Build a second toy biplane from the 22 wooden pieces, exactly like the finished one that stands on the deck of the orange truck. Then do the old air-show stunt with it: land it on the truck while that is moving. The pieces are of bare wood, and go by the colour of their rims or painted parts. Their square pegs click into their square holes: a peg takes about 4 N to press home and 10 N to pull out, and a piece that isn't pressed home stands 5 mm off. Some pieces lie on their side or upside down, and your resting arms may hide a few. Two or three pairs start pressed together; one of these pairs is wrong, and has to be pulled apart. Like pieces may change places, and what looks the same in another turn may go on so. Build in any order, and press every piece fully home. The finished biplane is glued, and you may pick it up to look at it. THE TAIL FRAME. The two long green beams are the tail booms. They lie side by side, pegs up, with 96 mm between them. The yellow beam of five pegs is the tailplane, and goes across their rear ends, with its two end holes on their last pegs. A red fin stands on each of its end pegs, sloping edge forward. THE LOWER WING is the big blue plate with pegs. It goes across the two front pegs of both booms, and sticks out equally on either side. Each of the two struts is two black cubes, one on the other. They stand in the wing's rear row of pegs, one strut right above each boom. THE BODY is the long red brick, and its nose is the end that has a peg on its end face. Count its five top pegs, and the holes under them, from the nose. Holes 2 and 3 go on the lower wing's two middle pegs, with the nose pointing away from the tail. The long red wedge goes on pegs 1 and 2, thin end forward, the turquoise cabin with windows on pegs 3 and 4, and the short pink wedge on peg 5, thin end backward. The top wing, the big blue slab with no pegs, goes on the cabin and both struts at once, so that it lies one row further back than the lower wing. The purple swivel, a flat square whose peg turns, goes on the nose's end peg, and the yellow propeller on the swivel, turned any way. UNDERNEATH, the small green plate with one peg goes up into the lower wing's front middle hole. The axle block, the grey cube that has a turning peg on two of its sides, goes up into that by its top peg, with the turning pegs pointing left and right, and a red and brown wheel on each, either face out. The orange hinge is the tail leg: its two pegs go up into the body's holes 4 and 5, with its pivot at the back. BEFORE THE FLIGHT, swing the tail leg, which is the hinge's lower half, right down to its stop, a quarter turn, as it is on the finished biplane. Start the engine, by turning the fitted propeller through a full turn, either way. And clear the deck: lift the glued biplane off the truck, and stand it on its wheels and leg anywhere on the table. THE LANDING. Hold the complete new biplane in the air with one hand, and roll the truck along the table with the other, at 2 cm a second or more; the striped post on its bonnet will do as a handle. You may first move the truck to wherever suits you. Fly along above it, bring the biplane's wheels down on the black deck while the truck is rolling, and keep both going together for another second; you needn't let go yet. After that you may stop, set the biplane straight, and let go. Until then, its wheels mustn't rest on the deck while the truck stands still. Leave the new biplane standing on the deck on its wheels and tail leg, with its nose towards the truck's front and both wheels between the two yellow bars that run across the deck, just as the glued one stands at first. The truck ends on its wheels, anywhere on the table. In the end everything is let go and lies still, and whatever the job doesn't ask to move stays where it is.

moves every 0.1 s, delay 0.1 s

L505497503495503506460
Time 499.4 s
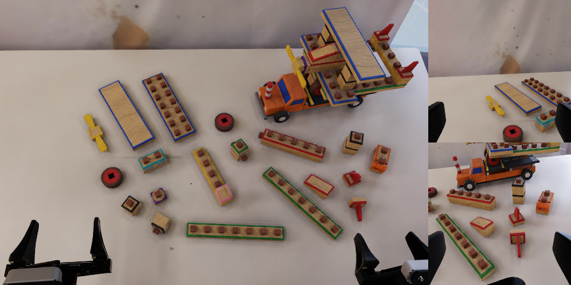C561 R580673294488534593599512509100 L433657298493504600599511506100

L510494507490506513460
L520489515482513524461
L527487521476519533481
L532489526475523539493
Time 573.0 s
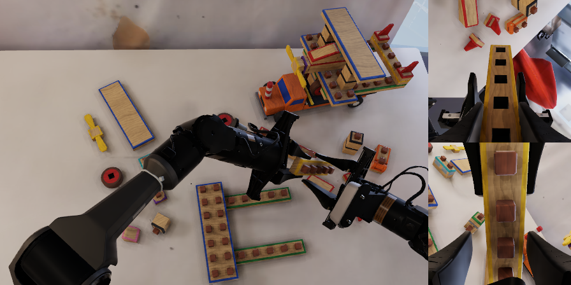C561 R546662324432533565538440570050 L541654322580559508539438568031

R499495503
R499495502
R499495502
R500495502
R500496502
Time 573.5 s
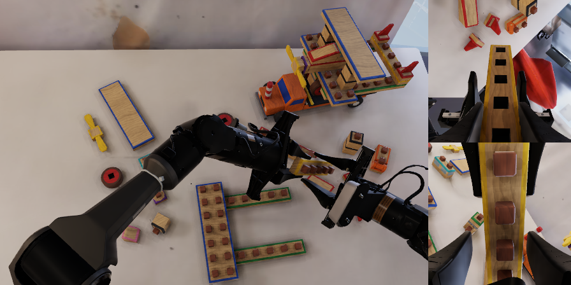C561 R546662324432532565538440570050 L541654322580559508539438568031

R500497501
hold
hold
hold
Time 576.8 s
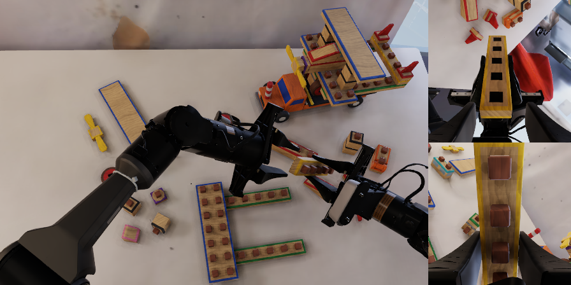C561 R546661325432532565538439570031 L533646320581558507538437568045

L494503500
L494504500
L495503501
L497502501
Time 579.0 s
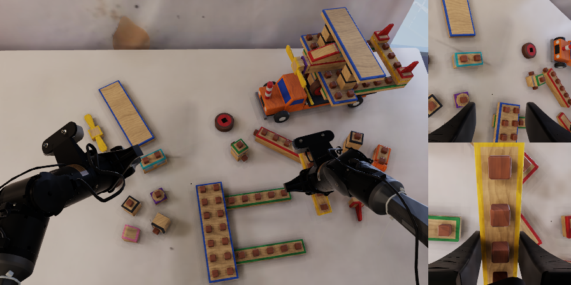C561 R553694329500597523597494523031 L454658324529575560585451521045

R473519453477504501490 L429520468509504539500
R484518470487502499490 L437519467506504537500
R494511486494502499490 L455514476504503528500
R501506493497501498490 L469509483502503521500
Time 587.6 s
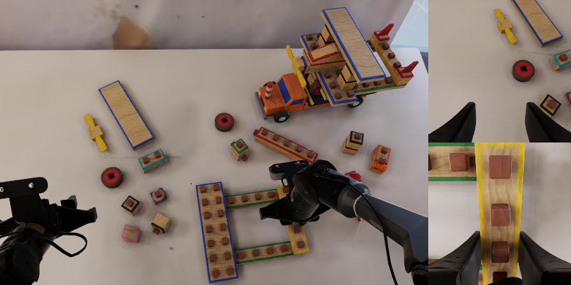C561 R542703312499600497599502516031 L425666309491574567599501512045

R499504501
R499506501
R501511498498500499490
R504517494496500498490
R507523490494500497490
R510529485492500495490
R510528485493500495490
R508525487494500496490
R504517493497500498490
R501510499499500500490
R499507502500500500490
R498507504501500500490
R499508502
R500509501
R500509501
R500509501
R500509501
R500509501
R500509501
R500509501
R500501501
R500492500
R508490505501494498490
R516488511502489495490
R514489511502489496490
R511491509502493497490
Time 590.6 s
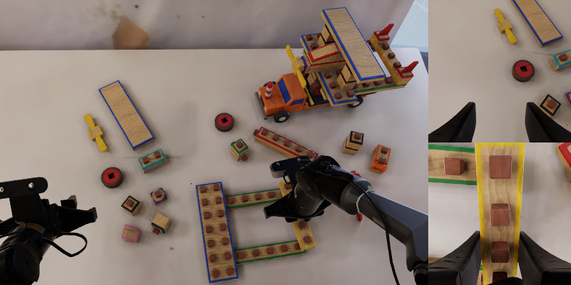C561 R545701314501600498597499523031 L425666309491574567599501512045

R496498499500503501490
R498498500
R499498500
R499498500
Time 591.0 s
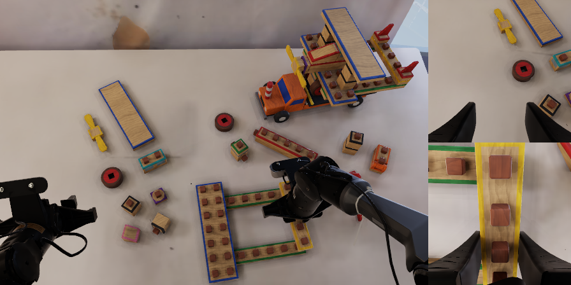C561 R544701313501600497598500520031 L425666309491574567599501512045

R500498500
R500498500
R500498501
R499498501
R499498501
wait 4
R499501498499501501490
R497502497499503502490
R496503497499503502490
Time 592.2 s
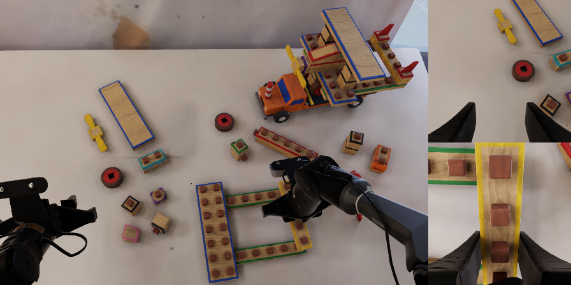C561 R543701313500600497598501519031 L425666309491574567599501512045

R496504497500503502490
R498505498
R500505498
R501504499
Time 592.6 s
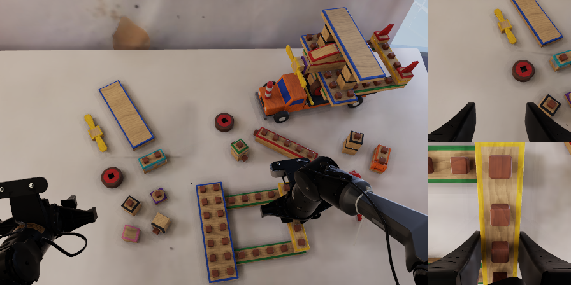C561 R543701313498600496599502516031 L425666309491574567599501512045

R501504499
R500503499
R500503499
R500504500
R500505500
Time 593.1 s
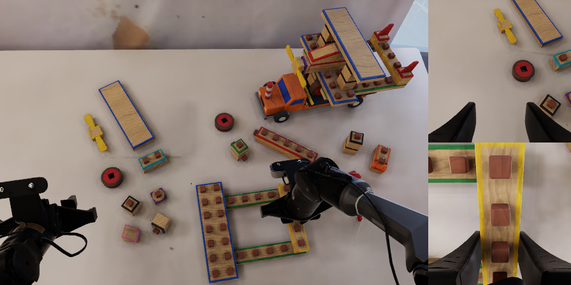C561 R543702312498600496599502516031 L425666309491574567599501512045

R500504500
R501504499
R500505500
R500505501
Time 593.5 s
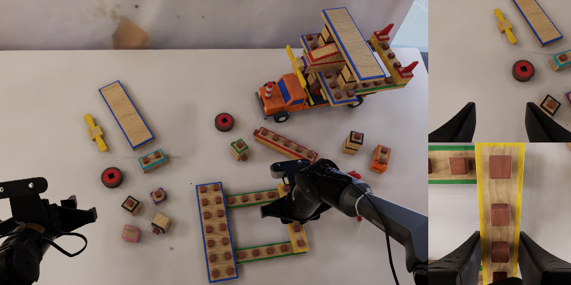C561 R543702313498600497599503516031 L425666309491574567599501512045

R499506501
R499506501
R500505501
R500504501
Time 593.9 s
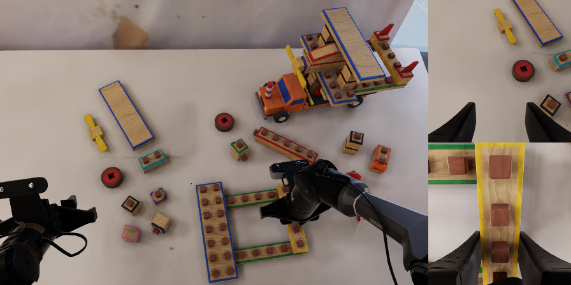C561 R542703312498600497599503516031 L425666309491574567599501512045

R500503501
R499503501
R500503501
R500502501
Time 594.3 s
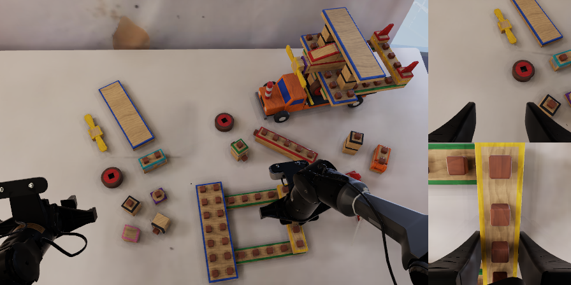C561 R542704312498600496599502516031 L425666309491574567599501512045

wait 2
R502507497498500499490
R505512493496500497490
R508518488494500496490
R511523483492500495490
R511521484492500495490
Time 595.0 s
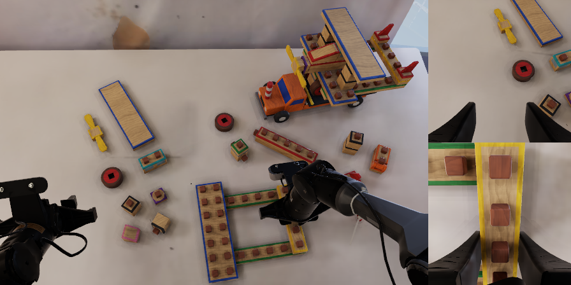C561 R542705312498600496599502516031 L425666309491574567599501512045

R511518484493500495490
R506511491496500497490
R502504497498500499490
R501500500500500500490
R500498501500500500490
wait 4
R500499500500500500516
R500499500500500500516
R500486501500500500513
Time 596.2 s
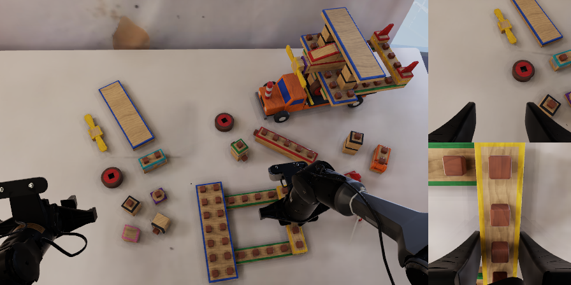C561 R542705312499600496599502516038 L425666309491574567599501512045

R500474502
R499465521501488502500
R499461539502478503500
R503467557504467505500
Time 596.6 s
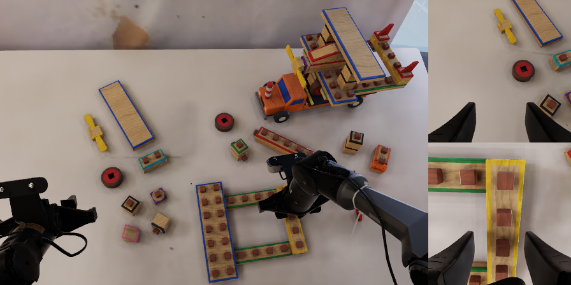C561 R541698317497600497597503522045 L425666309491574567599501512045

R508476563505462504500
R515483565506458503500
R519484565507457503500
R522489558508460502500
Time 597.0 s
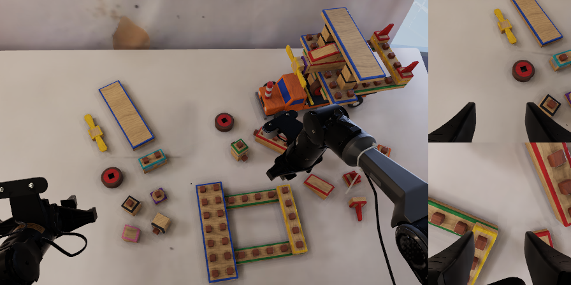C561 R543690340491600502580506560045 L425666309491574567599501512045

R523493552508463502500
R516503533505474501500
R508511518503484500500
R503509505501493500500
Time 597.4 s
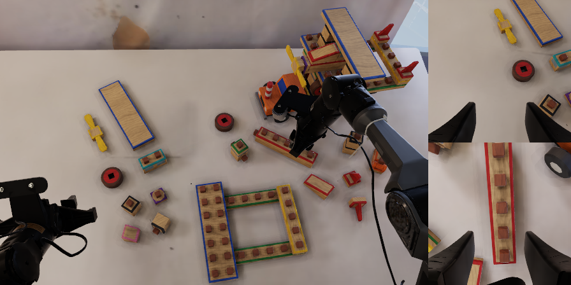C561 R549690356487599506553502585045 L425666309491574567599501512045

R501503501
hold
R501498501
R501498501
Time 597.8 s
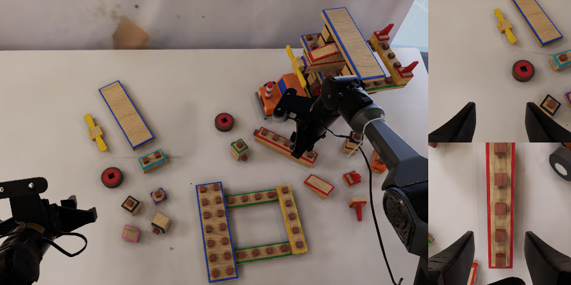C561 R549692356487599505549502587045 L425666309491574567599501512045

R501498501
hold
hold
hold
hold
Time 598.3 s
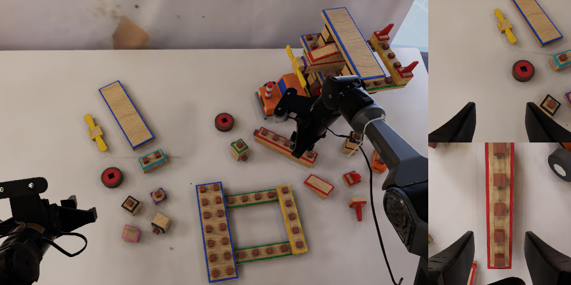C561 R549692356487599505549502587045 L425666309491574567599501512045

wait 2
R498511500
R496522502
R495529503
R494533503
R493530501
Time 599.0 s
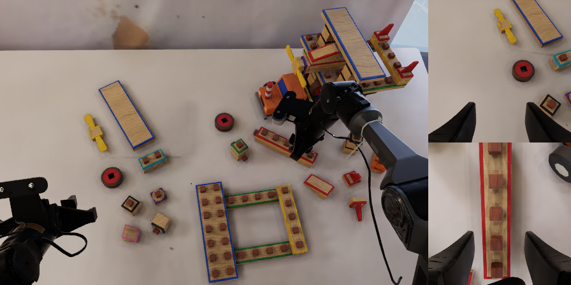C561 R549698357487599507550501586045 L425666309491574567599501512045

R493525501
R494517500
R495512499
R495508498
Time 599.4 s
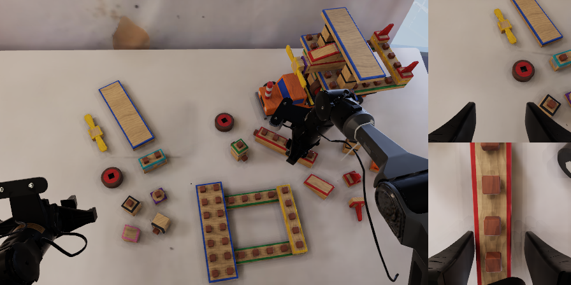C561 R549704358487599507551501586045 L425666309491574567599501512045

R496506498
R496506498
R496506498
R496505497
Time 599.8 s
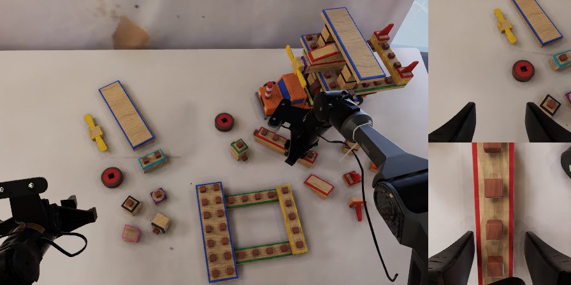C561 R548705358487599507550501587045 L425666309491574567599501512045

R497504498
R499502499
hold
hold
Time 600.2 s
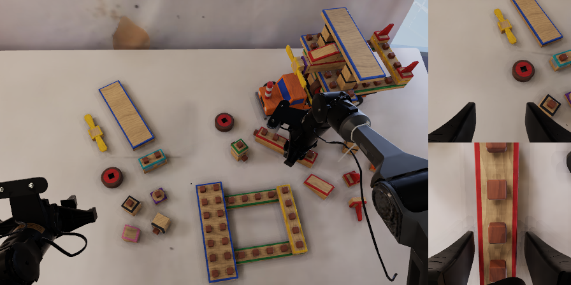C561 R547706358487599506550502587045 L425666309491574567599501512045

hold
hold
hold
R500500500500500500460
R500500500500500500460
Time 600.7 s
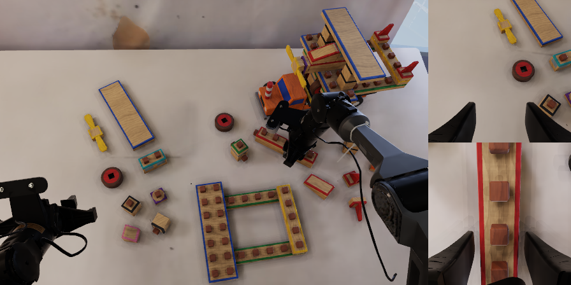C561 R547706358487599506549502587039 L425666309491574567599501512045

R500500500500500500469
R500500500500500500469
R500500500500500500469
R501486500
R502472499500501501490
R508448495502508504490
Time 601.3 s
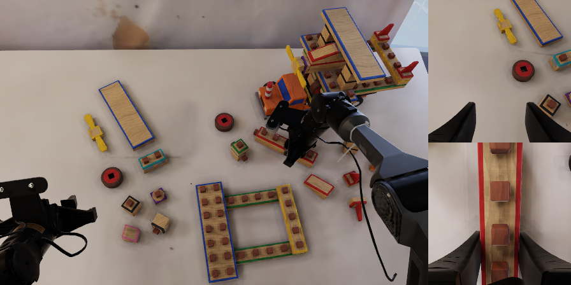C561 R547705358487599505549502587031 L425666309491574567599501512045

R515427492504515506490
R524417488506523509490
R529418482505527510490
R533424474504530511490
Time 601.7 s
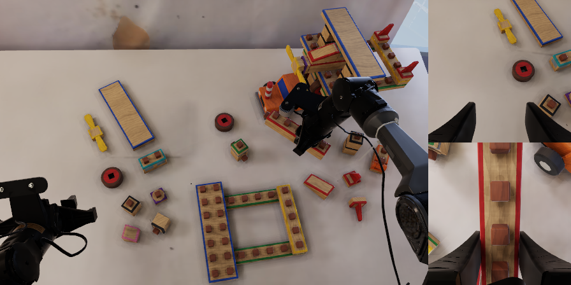C561 R551684355482598512562501579031 L425666309491574567599501512045

R534427469504532512490
R536432464504536513490
R538435462504539514490
R545448466502545515490
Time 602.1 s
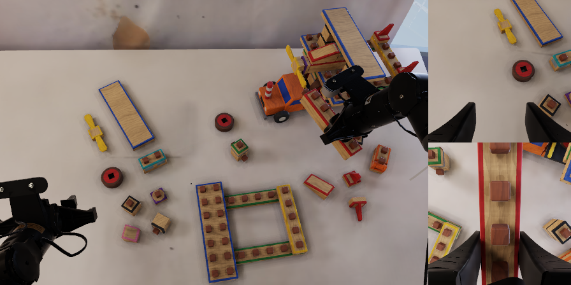C561 R563660346477594525585507552031 L425666309491574567599501512045

R551461471501550515490
R555494489494550510490
R556522505488547505490
R551545521486537499490
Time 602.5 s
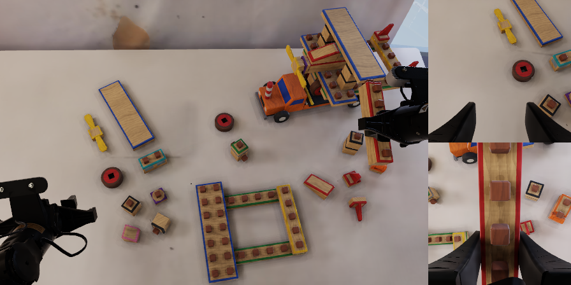C561 R578651340481592535598520502031 L425666309491574567599501512045

R547557530486528496490
R539561535488519493490
R535562537490513492490
R531558531493508492490
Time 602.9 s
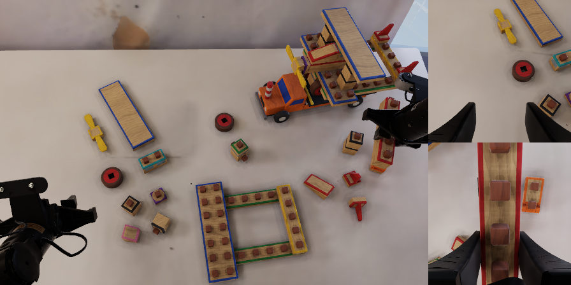C561 R591672348493598520594513470031 L425666309491574567599501512045

R530553526495504493490
R526537517498502495490
R524522512501502496490
R517506508502501497490
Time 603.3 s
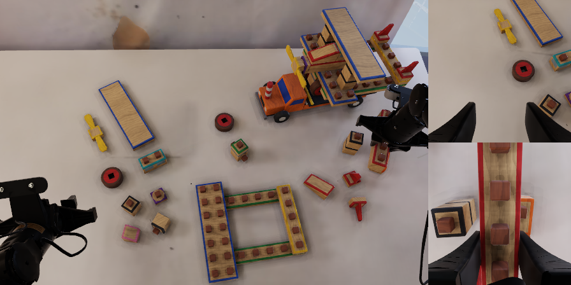C561 R598691354499599511593505465031 L425666309491574567599501512045

R512499506502500498490
R508497503
R506495503
R506495504
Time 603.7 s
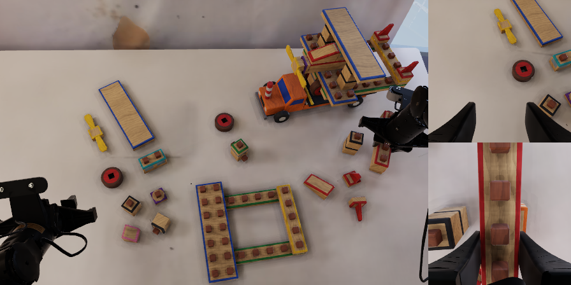C561 R601693355500599512593505464031 L425666309491574567599501512045

R506495504
R505496503
R504497501
R502498500
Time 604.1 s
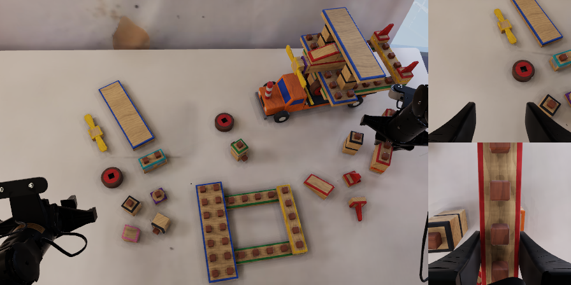C561 R602692356500599513593504464031 L425666309491574567599501512045

hold
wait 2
R508495499
R517491498
R523487497500501501490
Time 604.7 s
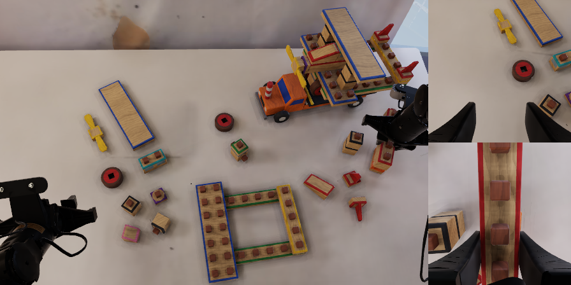C561 R603692356501599513593504465031 L425666309491574567599501512045

R524485495
R521485494
R520485494
R519485494
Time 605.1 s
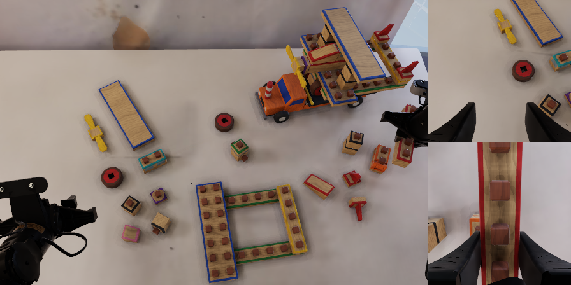C561 R613687355502599514593503464031 L425666309491574567599501512045

R519485495498501502490
R511491496498501502490
R503497496498501503490
R496504497498500503490
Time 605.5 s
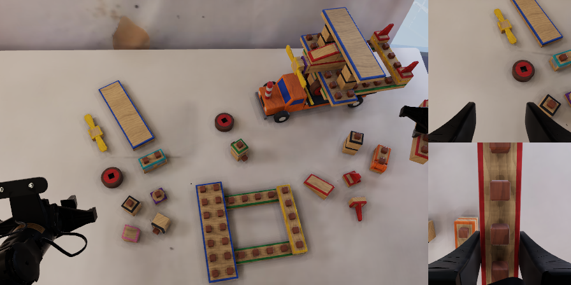C561 R619682355502599514593503463031 L425666309491574567599501512045

R493506499
R492506500
R492506500499501502490
R492505500
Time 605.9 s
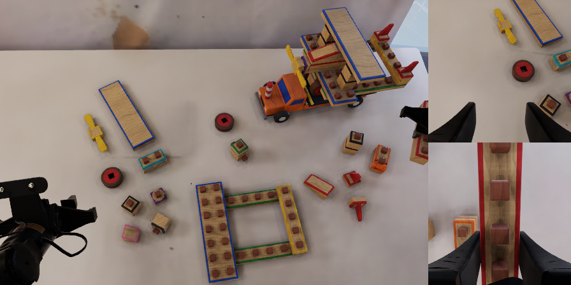C561 R620682355501599513593504463031 L425666309491574567599501512045

R492505500
R493505500
R493505499
R494504500
R496502500
R498501500
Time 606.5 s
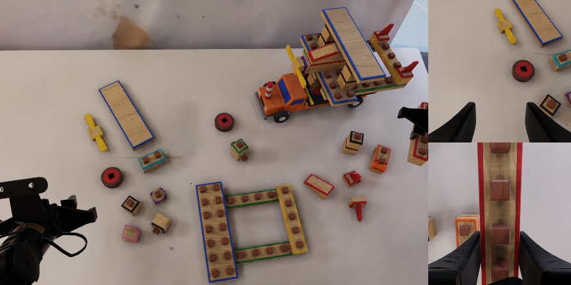C561 R618683354500599513593504463031 L425666309491574567599501512045

hold
hold
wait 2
R495505503
R489510505
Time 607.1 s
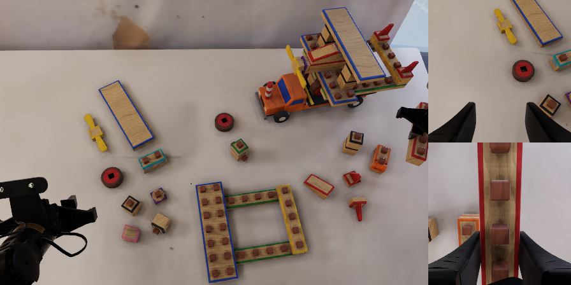C561 R618683355500599513593505462031 L425666309491574567599501512045

R485513507500500499490
R483515507
R484514508
R486514508
